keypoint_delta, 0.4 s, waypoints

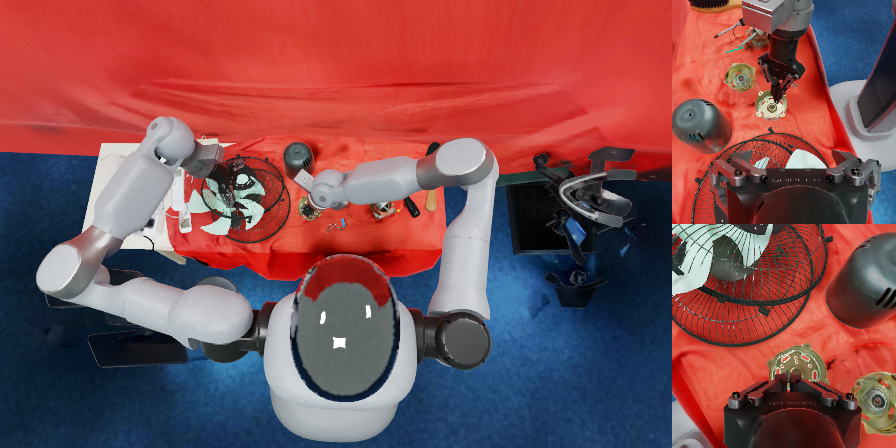R -89 1233 442, -25 95 16, 58 1 81, 4. L -239 1078 435, 47 88 -6, -14 0 -99, 100. Camera 1287, 0 95 30, 100 0 0

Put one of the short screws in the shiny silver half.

R499529504494500489507500510 L500500500501500505499500496
